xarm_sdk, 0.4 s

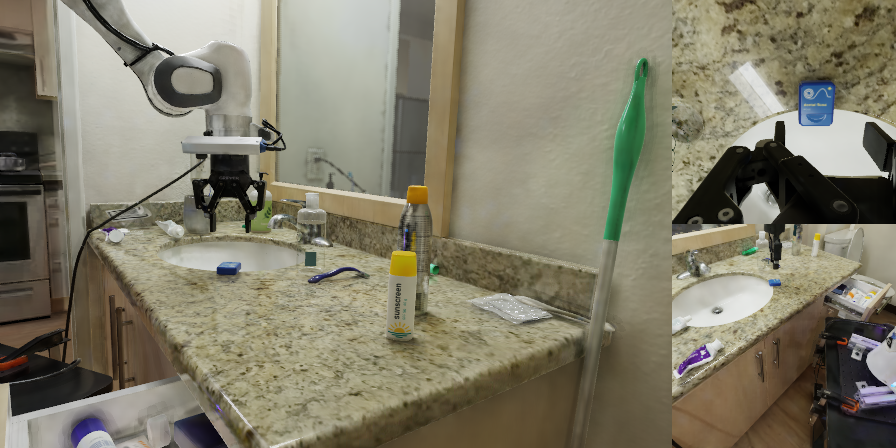R 437 -313 87, 0 -1 -100, -37 93 -1, 66. Camera -278 -844 235, 91 39 -15, 40 -92 3
arm.set_servo_cartesian([437.3, -313.1, 87.1, -179.6, 0.1, -158.2])
arm.set_gripper_position(633)

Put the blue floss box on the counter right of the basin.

arm.set_servo_cartesian([435.7, -310.6, 38.7, -179.6, -0.2, -158.0])
arm.set_gripper_position(639)
